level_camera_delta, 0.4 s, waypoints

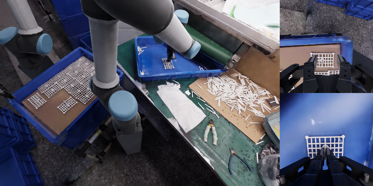R 199 670 647, -1 100 -1, 14 -1 -99, 4. L -649 598 336, -6 100 -3, -80 -3 60, 42. Camera 729, 1 87 50, 100 -1 0

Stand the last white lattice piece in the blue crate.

R500380501500500500496 L500500500500500500499
